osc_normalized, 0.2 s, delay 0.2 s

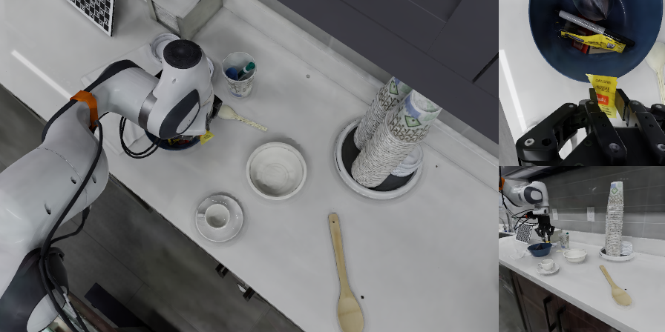R 615 99 122, -2 0 -100, 99 -13 -2, 28. Camera 344 -266 1192, 24 19 -95, 61 -79 0

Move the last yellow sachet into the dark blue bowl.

[-0.015, 0.060, -0.145, -0.006, -0.006, 0.001, 1.00]
